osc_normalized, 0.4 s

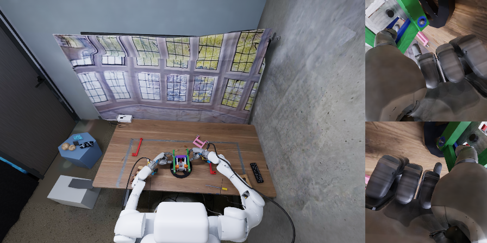R 537 -54 86, -27 52 -81, -96 -9 25, 37, tips -55 -145 233, -51 -190 233, -23 -147 130, -4 -151 127, 16 -156 123. L 522 80 89, -3 -90 -43, 96 8 -25, 36, tips -71 143 224, -69 188 224, -30 149 127, -9 149 125, 11 154 120. Camera -87 5 1293, 65 0 -76, 2 -100 1

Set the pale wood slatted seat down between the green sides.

[0.006, -0.049, 0.034, 0.000, 0.000, 0.000, 0.18, 0.000, 0.000, 0.000, 0.000, 0.000, 0.000, 0.000, 0.000, 0.000, 0.000, 0.000, 0.000, 0.000, 0.000, 0.000, 0.000, 0.054, 0.024, 0.000, 0.000, 0.000, 0.17, 0.000, 0.000, 0.000, 0.000, 0.000, 0.000, 0.000, 0.000, 0.000, 0.000, 0.000, 0.000, 0.000, 0.000, 0.000]
